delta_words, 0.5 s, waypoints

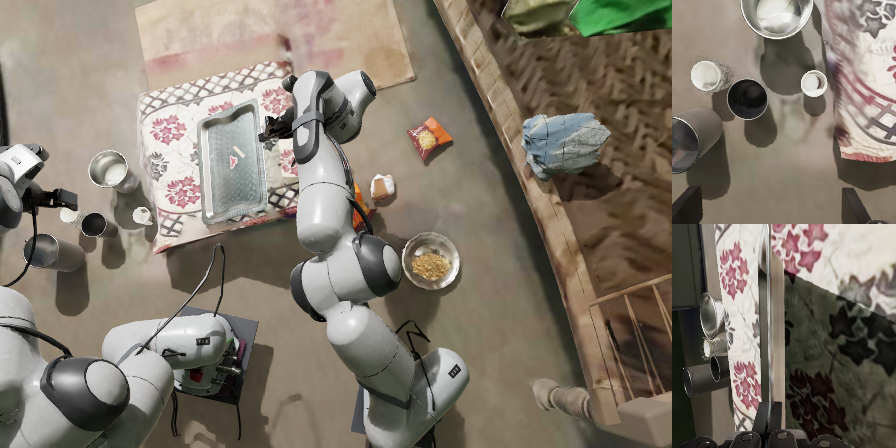R -197 1188 495, -79 60 -13, 60 80 7, 4. L -655 1050 256, 0 100 -1, 99 0 10, 88. Camera 1461, 0 98 21, 100 0 0

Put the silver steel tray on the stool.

R right 22 down 82 away 12 tipaway 1 cw 3 tipleft 1 close 3 L right 0 tipaway 0 open 1
